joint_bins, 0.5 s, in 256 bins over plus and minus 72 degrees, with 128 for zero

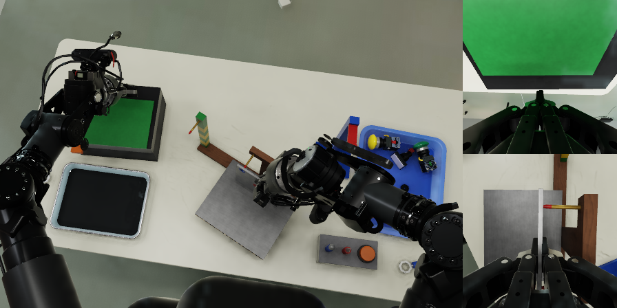R joints 113 -17 -28 89 113 -37 -9, 360 -24 195, 12 32 -94, 91 -41 -3, 6. L joints -75 33 1 -45 61 -39 16, 560 356 144, 50 4 -86, -6 100 1, 0. Camera 105 3 1154, 31 5 -95, 15 -99 0

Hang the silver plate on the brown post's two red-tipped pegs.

133 131 118 126 132 135 122 0 128 128 128 128 128 128 128 0
